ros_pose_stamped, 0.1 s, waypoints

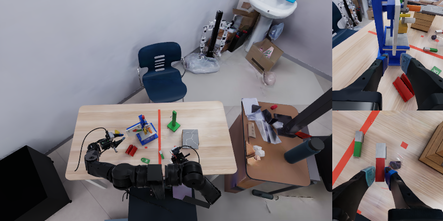R 205 -100 75, 56 31 -76, 49 -87 0, 14. L 315 238 181, 48 -84 -25, -87 -49 -3, 18. Camera -178 -35 1368, 50 -1 -87, -3 -100 0
right_pose: {position: {x: 0.2052, y: -0.0996, z: 0.0749}, orientation: {x: -0.909, y: -0.236, z: -0.332, w: 0.084}}
right_gripper: {position: 0.0135}
left_pose: {position: {x: 0.3149, y: 0.2378, z: 0.1806}, orientation: {x: 0.678, y: -0.406, z: 0.534, w: 0.300}}
left_gripper: {position: 0.0184}

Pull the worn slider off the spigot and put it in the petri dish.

right_pose: {position: {x: 0.1962, y: -0.1140, z: 0.0502}, orientation: {x: -0.909, y: -0.236, z: -0.331, w: 0.086}}
right_gripper: {position: 0.0000}
left_pose: {position: {x: 0.3149, y: 0.2380, z: 0.1804}, orientation: {x: 0.679, y: -0.408, z: 0.530, w: 0.302}}
